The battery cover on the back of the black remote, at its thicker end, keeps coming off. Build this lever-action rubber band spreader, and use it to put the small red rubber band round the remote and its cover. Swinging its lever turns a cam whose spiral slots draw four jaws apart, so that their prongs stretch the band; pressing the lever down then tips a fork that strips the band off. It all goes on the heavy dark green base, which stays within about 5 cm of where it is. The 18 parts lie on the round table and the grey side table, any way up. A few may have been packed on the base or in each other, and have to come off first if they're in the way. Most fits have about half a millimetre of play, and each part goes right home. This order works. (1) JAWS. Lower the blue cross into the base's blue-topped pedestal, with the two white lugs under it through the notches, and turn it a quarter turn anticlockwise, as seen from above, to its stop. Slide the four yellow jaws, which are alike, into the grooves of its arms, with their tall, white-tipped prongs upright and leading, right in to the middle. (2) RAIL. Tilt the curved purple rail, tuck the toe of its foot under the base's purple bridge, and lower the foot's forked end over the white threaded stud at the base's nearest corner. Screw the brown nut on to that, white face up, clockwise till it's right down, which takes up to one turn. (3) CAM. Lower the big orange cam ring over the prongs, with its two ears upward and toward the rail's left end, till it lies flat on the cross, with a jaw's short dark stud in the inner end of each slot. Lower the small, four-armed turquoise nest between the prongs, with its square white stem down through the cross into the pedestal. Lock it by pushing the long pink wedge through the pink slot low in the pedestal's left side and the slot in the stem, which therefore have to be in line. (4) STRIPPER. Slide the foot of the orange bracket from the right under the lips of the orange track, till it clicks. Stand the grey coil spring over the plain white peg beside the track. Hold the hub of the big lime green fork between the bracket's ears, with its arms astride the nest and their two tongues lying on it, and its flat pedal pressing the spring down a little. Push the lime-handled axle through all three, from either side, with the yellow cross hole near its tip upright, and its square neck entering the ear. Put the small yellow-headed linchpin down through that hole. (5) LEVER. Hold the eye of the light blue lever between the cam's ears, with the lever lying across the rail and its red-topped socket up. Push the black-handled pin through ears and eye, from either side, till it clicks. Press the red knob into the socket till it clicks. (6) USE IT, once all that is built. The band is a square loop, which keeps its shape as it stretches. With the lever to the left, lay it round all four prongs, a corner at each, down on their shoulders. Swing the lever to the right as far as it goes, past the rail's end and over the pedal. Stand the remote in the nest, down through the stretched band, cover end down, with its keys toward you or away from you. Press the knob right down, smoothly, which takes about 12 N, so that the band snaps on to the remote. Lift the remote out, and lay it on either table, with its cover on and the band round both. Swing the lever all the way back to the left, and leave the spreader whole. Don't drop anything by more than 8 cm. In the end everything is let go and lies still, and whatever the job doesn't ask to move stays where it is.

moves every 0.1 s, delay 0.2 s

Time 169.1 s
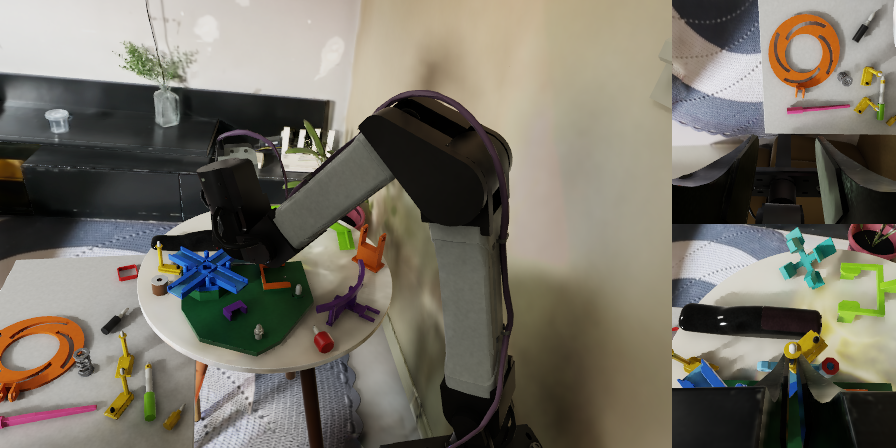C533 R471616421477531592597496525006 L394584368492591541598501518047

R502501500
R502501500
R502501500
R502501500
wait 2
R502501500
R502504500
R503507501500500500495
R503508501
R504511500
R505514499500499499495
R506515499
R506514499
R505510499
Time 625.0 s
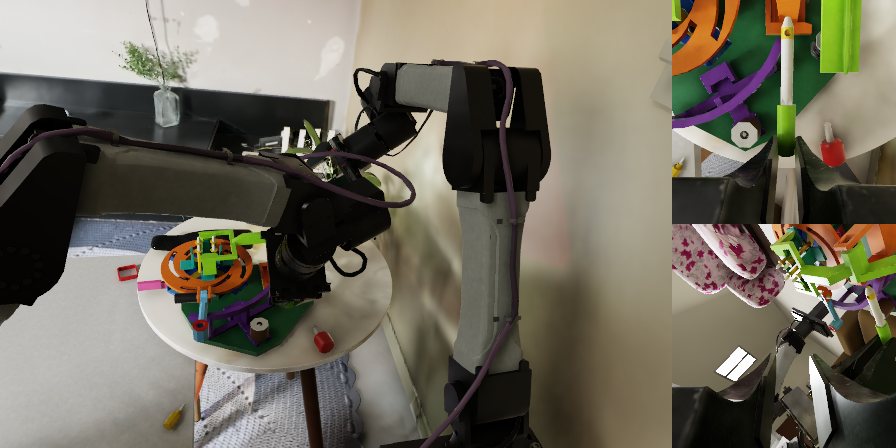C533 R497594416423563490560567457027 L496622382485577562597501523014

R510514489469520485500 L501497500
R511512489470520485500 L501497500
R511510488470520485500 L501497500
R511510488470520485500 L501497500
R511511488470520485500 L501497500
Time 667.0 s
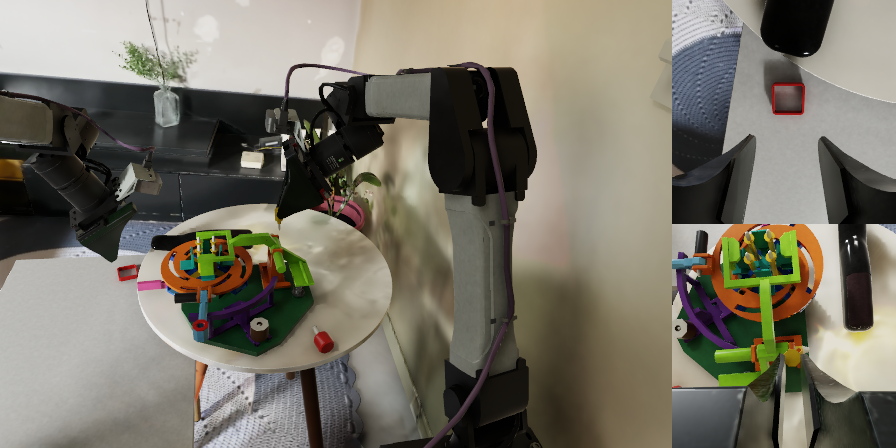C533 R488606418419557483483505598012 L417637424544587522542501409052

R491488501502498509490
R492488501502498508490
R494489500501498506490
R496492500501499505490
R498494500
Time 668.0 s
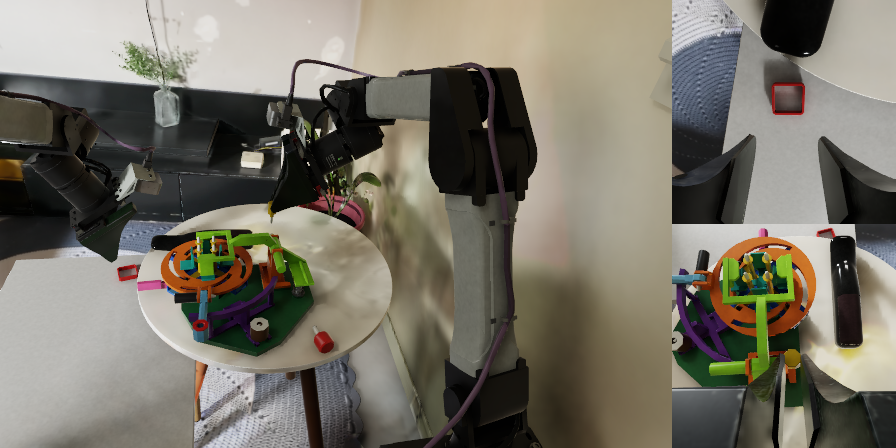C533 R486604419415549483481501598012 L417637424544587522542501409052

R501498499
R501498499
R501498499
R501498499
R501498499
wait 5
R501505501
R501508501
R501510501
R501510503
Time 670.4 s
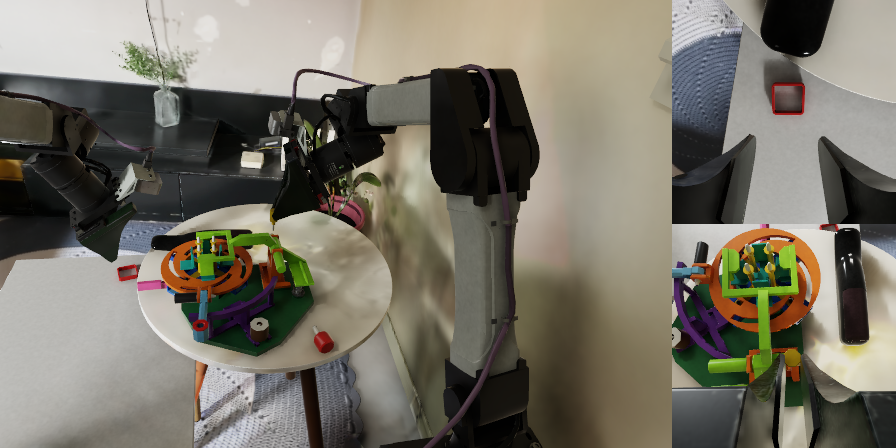C533 R487607419415549483481501598012 L417637424544587522542501409052

R500505501
R500505501
R500505500
R500505500
R500505500
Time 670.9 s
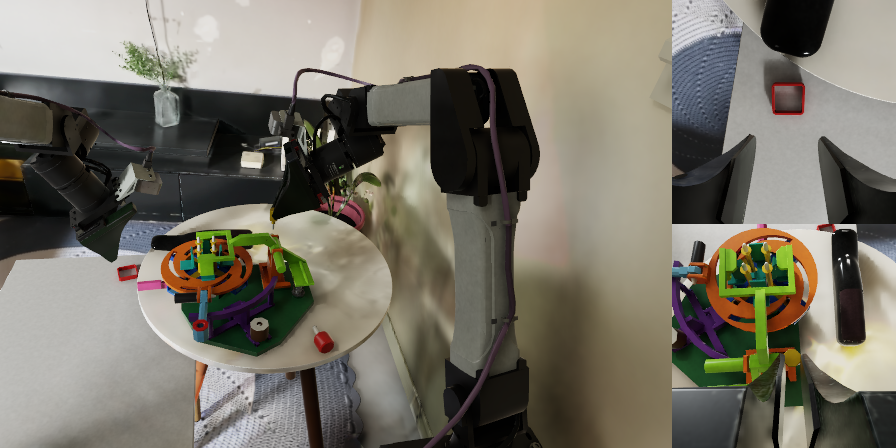C533 R487607419415549483481500598012 L417637424544587522542501409052

R500504500
R500504500
R500502500
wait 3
R500501500
R500503501
R500504501
R500505501
R500504501
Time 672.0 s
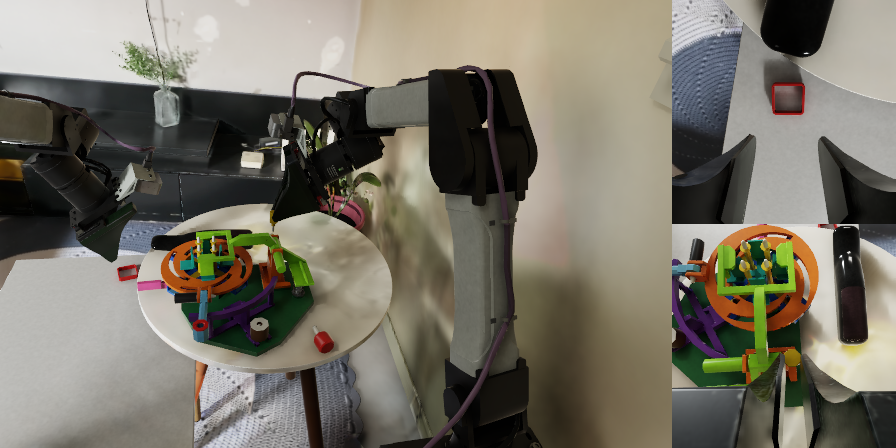C533 R487608419415549483481501598012 L417637424544587522542501409052

R500502501
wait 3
R500501501
R500502501
R500504501
R501504500
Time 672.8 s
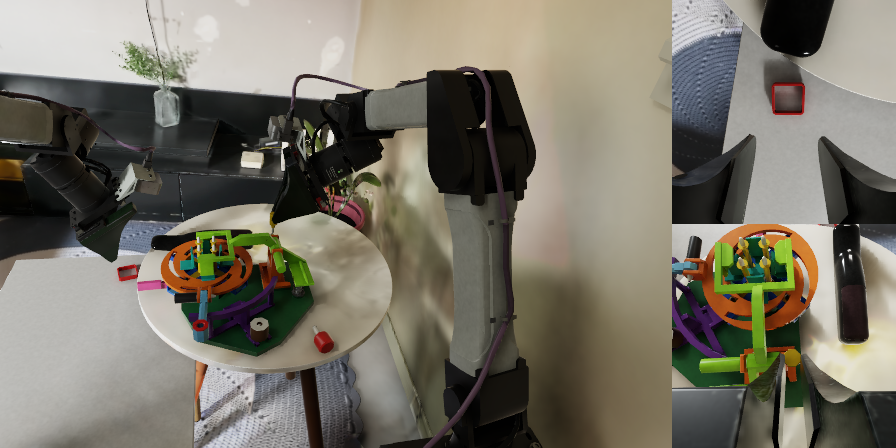C533 R486609420415549483481501598012 L417637424544587522542501409052

R501505500
R501504500
R500504501
R500504501
R500503501
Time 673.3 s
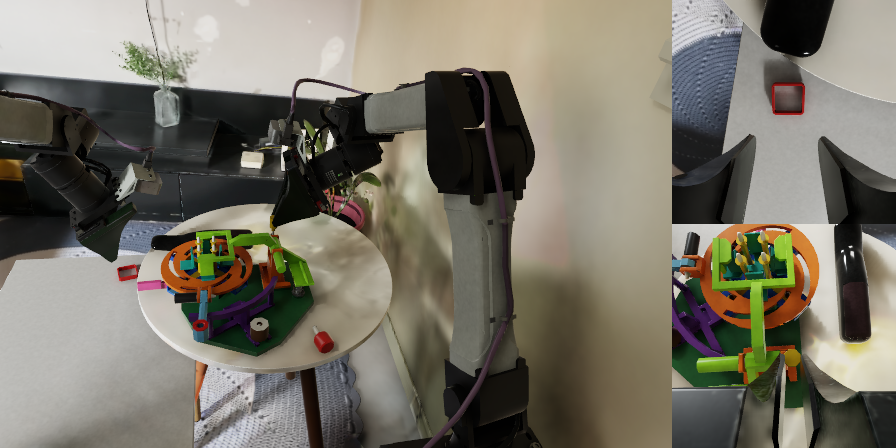C533 R487611420415550483481501598012 L417637424544587522542501409052

hold
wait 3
R500502499
R500504499
R500505499
R500504500
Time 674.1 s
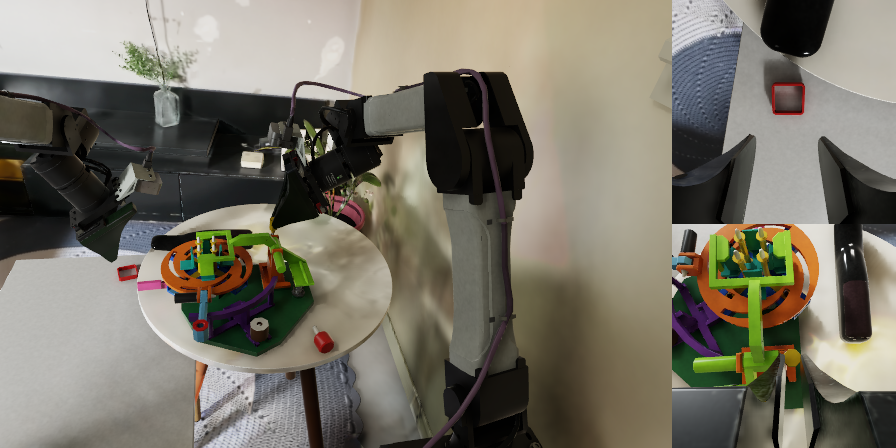C533 R487612420415550483481501598012 L417637424544587522542501409052

R500504500
R500505499
R500504499
R500503499
R500503499
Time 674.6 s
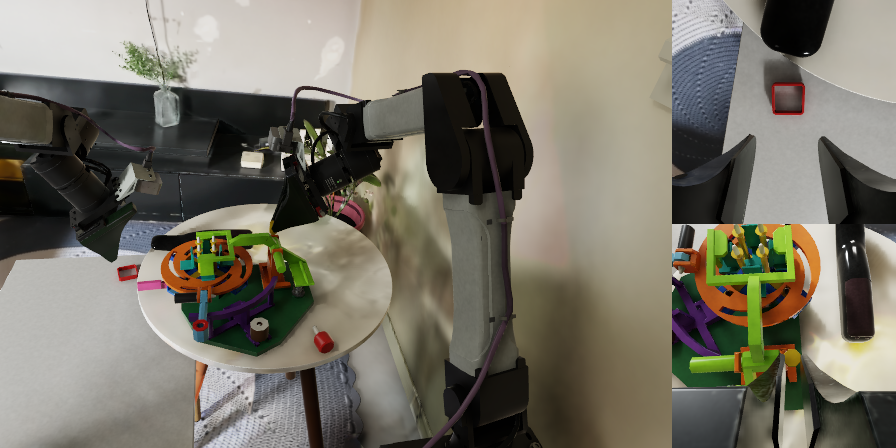C533 R487613420415549483481501598012 L417637424544587522542501409052

R500503499
R500503499
R500503500
R500503499
R500503499
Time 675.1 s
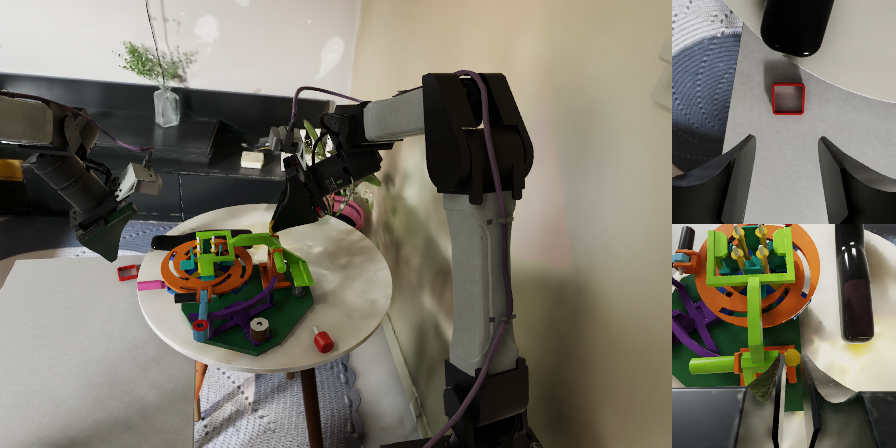C533 R486613420414548483481500598012 L417637424544587522542501409052

R501503499
R501503500
R501503500
R501503500
R501503500
R501503500501500498518
R501502500501500498518
R501502500501500498515
R498494501
R497492501
R497492501501499503500
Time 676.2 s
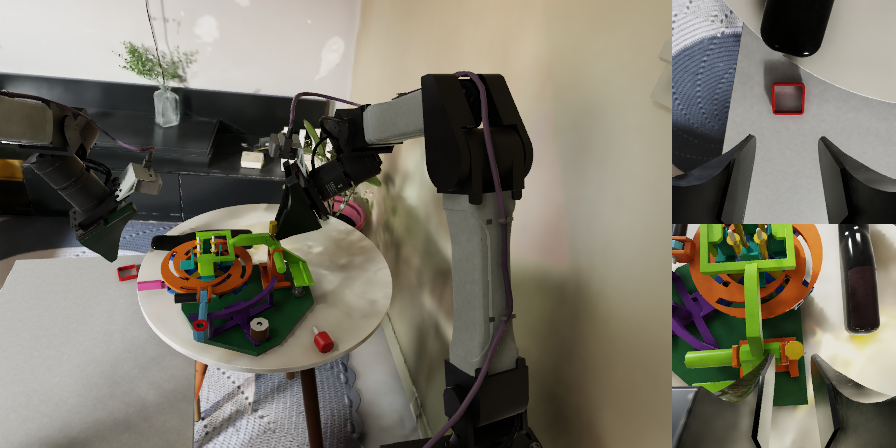C533 R488616420416552484482501598029 L417637424544587522542501409052

R497492501
R497492501
R497492500
R497492501
R497493501
R497494500
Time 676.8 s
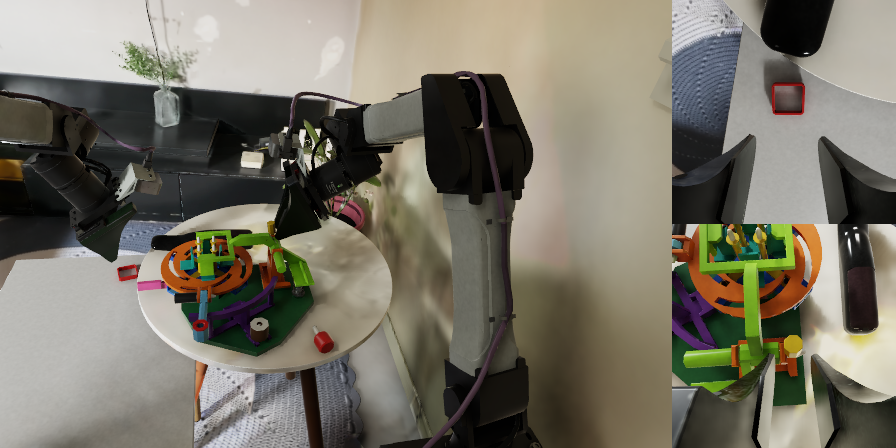C533 R488616420416552484481500598029 L417637424544587522542501409052

R498496499
R499498499
hold
hold
hold
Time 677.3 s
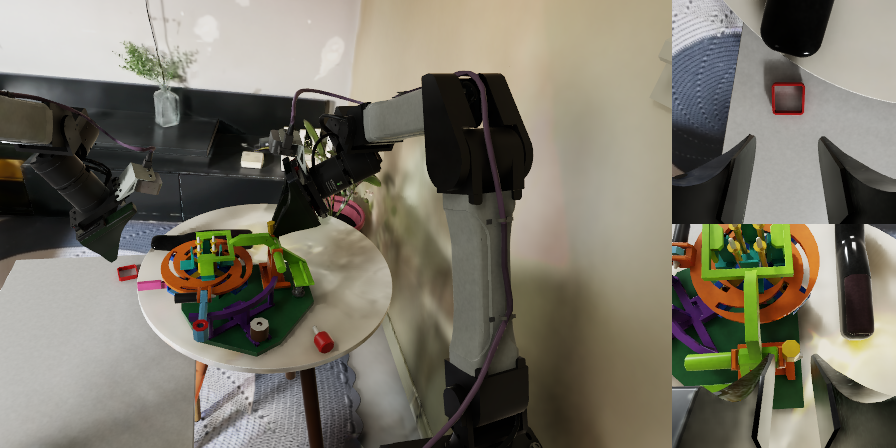C533 R487615420415550484481500598029 L417637424544587522542501409052

R508495501
R515490503499501501500
R520485504
R526483504
R520488499497500500514
R512494494497499500514
R505500491496498499509
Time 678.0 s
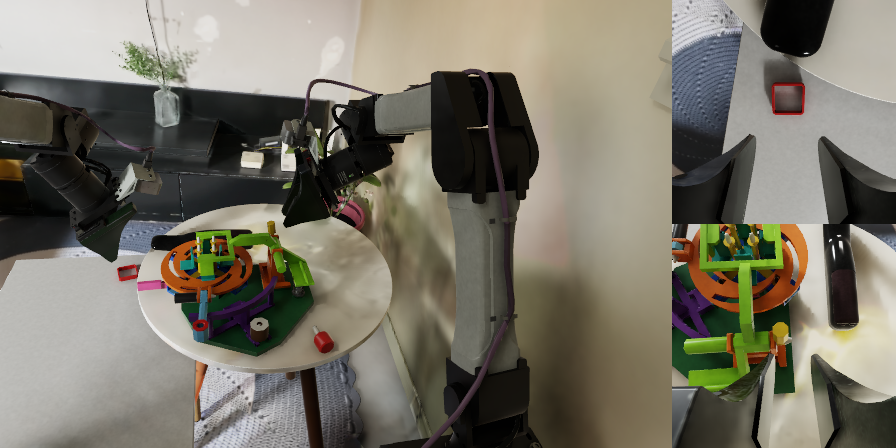C533 R492610423414549486482497598031 L417637424544587522542501409052

R503501492496499499500
R503501493497499499500
R502502494497500499500
R506502484497508498500
R509502474497516497500
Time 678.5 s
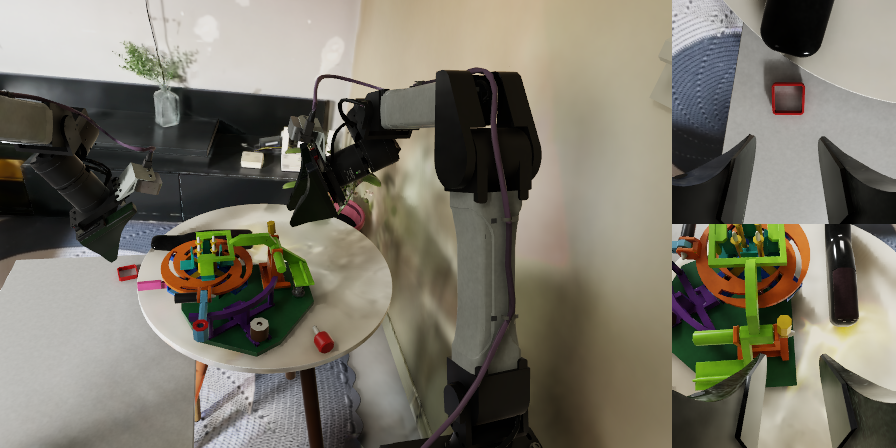C533 R493609422414548484481498598042 L417637424544587522542501409052

R513499467498523497500
R512490478504528497500
R509490486507530497500
R509495488506532496500
R510497489504533496500
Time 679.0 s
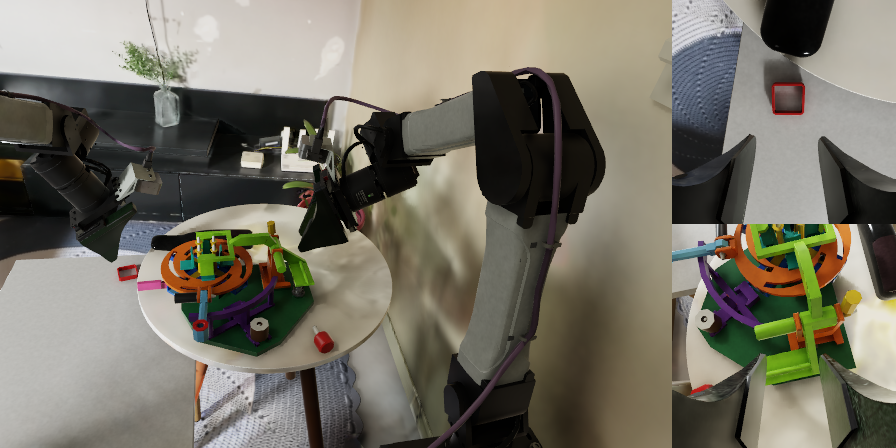C533 R498611407414550493496507600042 L417637424544587522542501409052

R512497489504535496500
R512495492504536497500
R512495494504537497500
R512496500504537497500
R512498502503538498500
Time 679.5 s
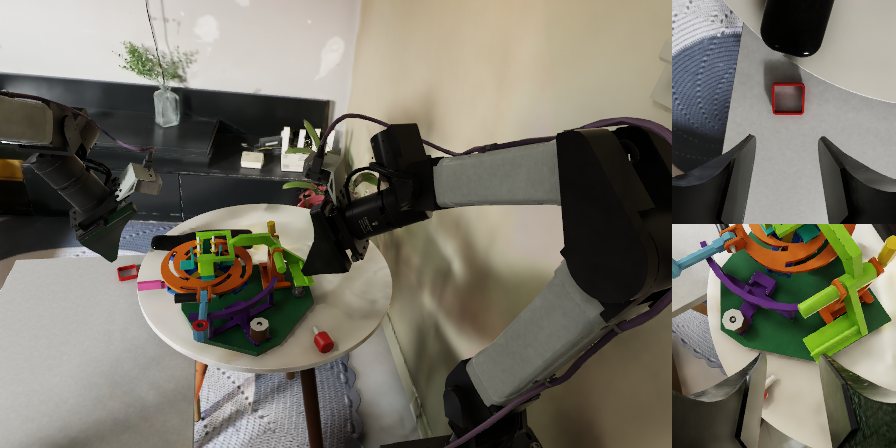C533 R503611392420557522530506595042 L417637424544587522542501409052

R515507498503538498500
R518515493503539499500
R517513499504533500500
R517514501505531501500
R517515500506531502500
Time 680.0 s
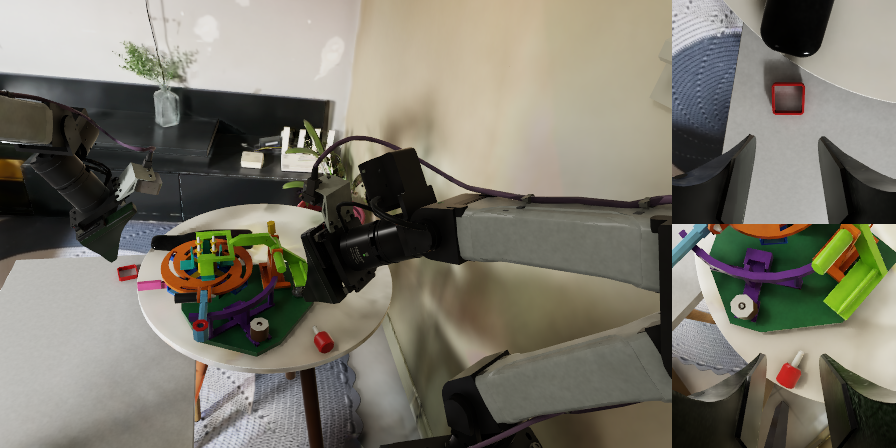C533 R506615382435563543558504582042 L417637424544587522542501409052

R516519493506529502500
R513511500507526503500
R513507505507525504500
R513506506507524504500
R512507503507522504500
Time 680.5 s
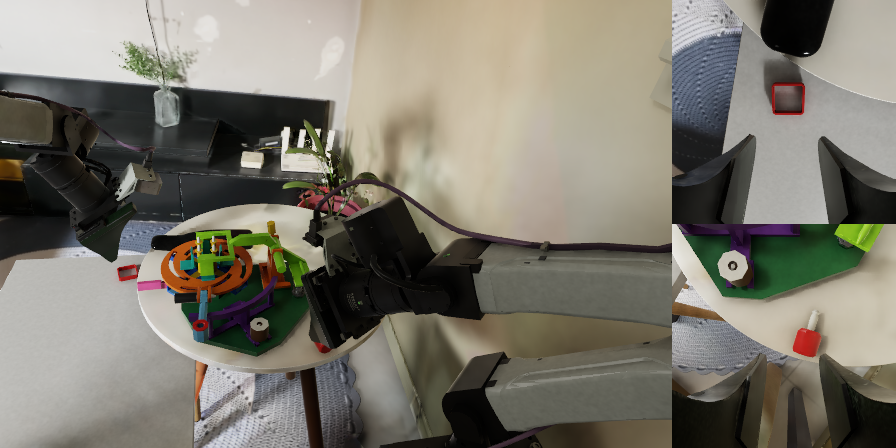C533 R510625373449567554573501568042 L417637424544587522542501409052

R511505504507520504500
R511504506506519504500
R511503507506517504500
R510502507506516503500
R509502506506514503500
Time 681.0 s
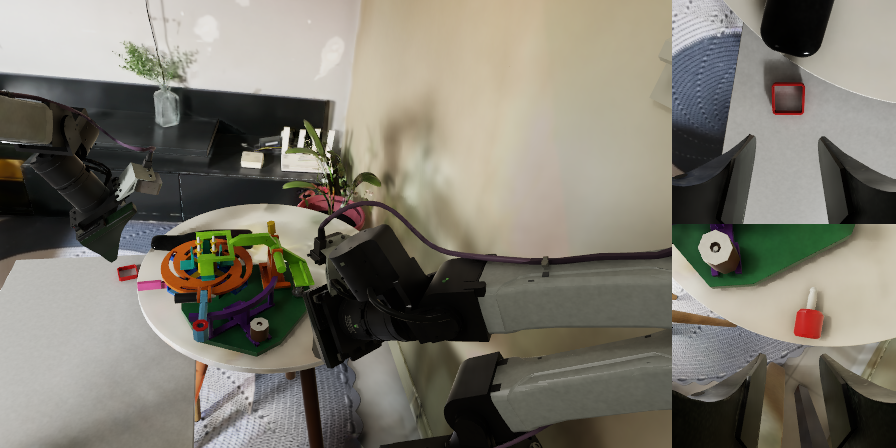C533 R512629370457566561581499558042 L417637424544587522542501409052

R509502505505514503500
R510505505505514502500
R509503506505512502500
R509502508506511502500
R508499510506510502500
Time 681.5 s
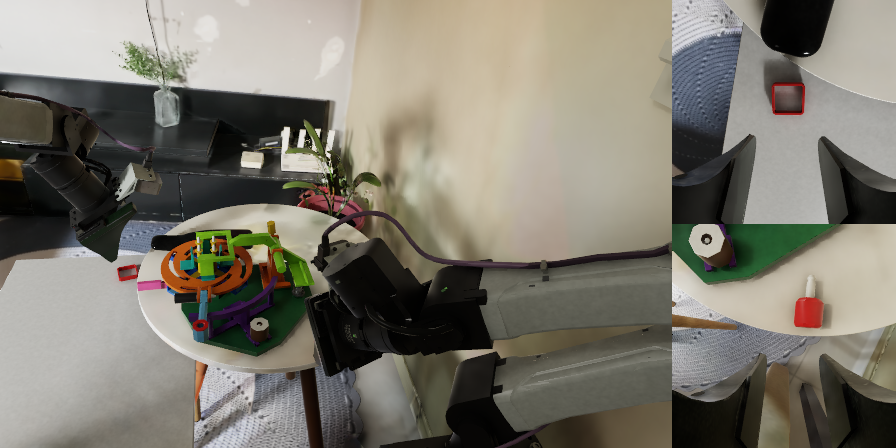C533 R513630368460566564585499553042 L417637424544587522542501409052

R507499510506509502500
R506499510506508502500
R506498510506508502500
R504498509505507502500
R501495509505505503500
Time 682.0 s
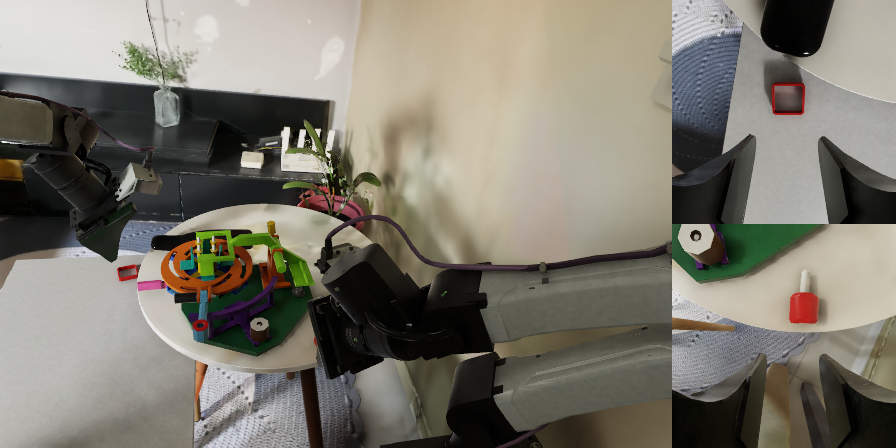C533 R514631368463566566587498550042 L417637424544587522542501409052

R499494507504504503500
R498495505503502503500
R498496503
R498498501
hold
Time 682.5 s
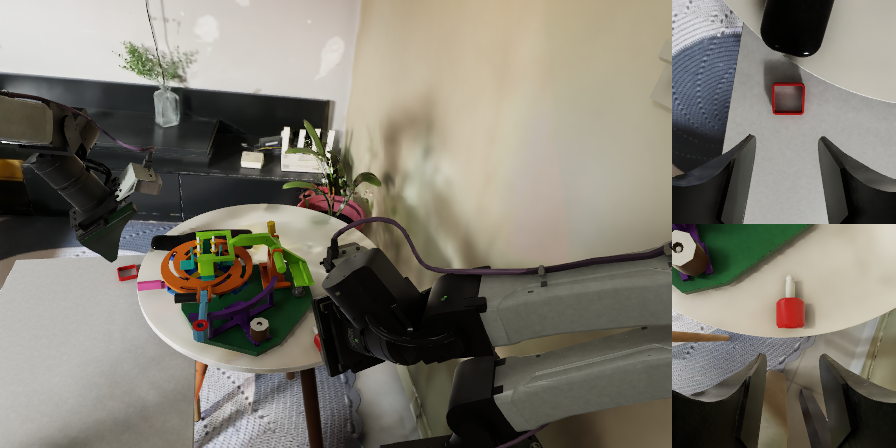C533 R515631370466562570589497545042 L417637424544587522542501409052

hold
hold
hold
hold
hold
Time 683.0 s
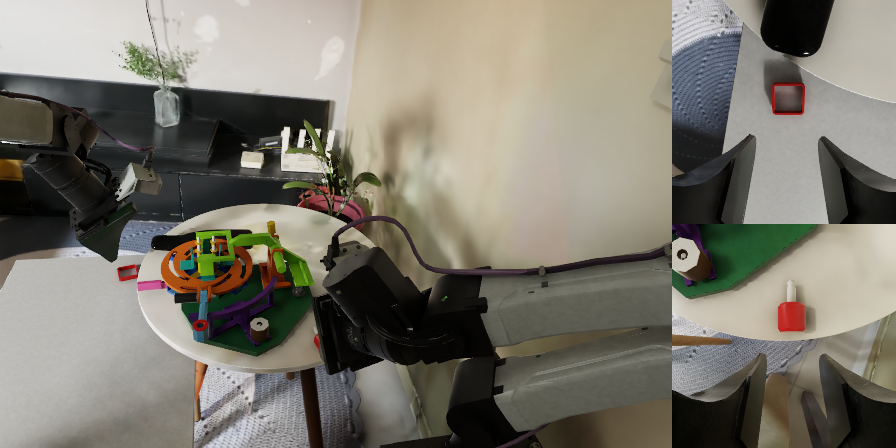C533 R515630370466561571589498545042 L417637424544587522542501409052

R498505505500500500500
R496509510501500500500
R495508508
R493508509502498501500
R490505508502497502500
R490504510502497502500
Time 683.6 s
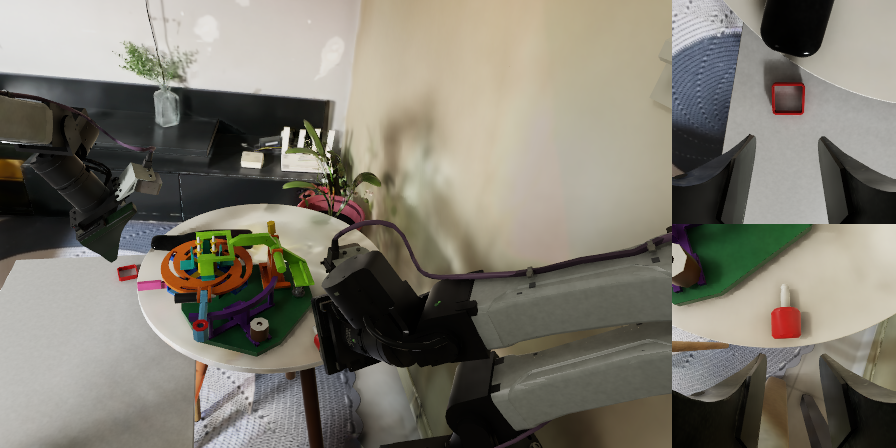C533 R515633372467561572590497543042 L417637424544587522542501409052

R490501507501497502500
R490502506501497502500
R492504505501497502500
R492504506501497502500
R492505507501497501500
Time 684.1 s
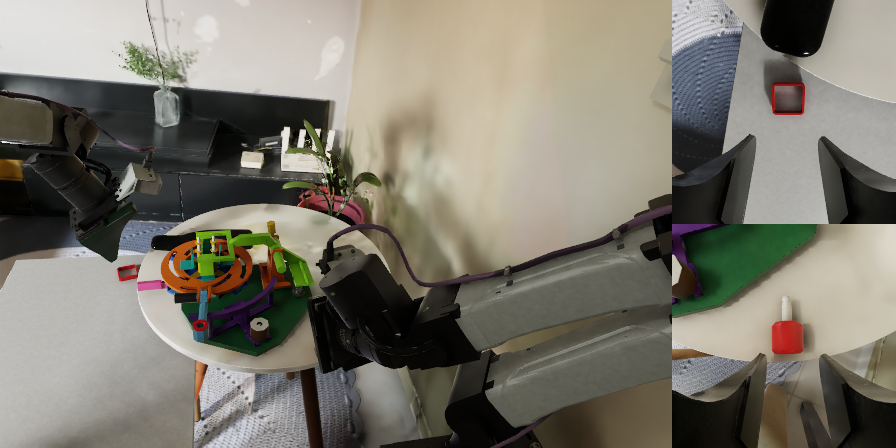C533 R514635375467559573590497543042 L417637424544587522542501409052

R492503506501497501500
R493501504500497501500
R494499502500497502500
R495500501500497501500
R496501499
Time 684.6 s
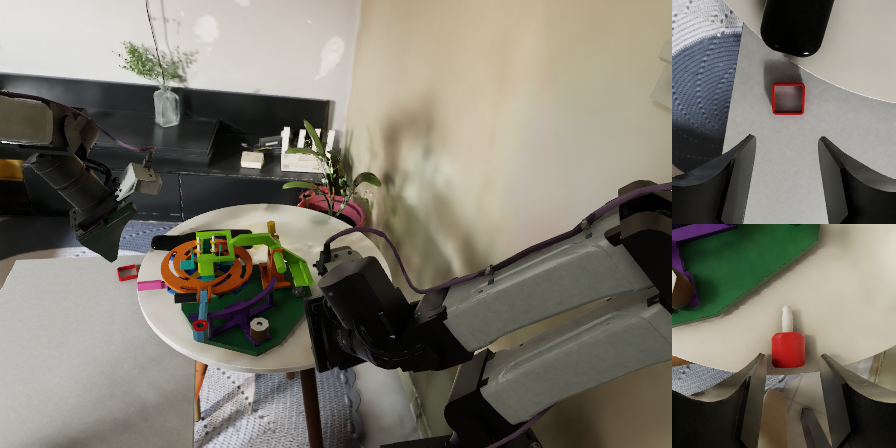C533 R513636377466558574590498543042 L417637424544587522542501409052

R497502499
R498502499
hold
hold
R500500500500500500460
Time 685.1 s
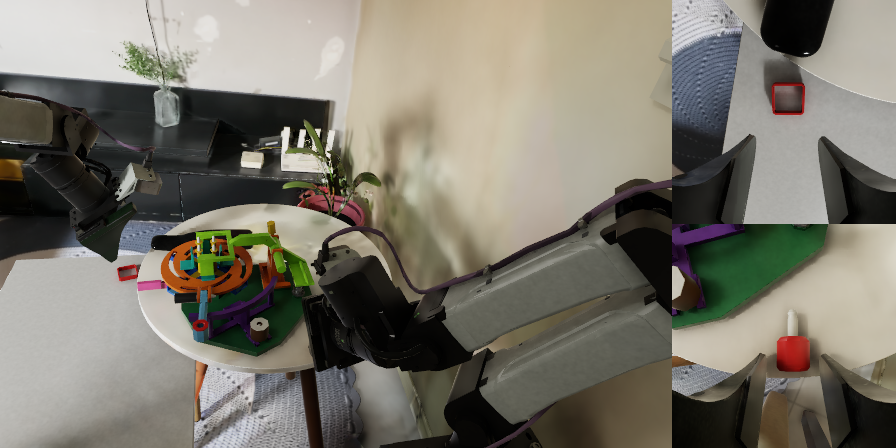C533 R512636377464557574589498545042 L417637424544587522542501409052

R500500500500500500460
R501500500500500500475
R501500500500500500476
R501500500500501500476
R500500500500500500476
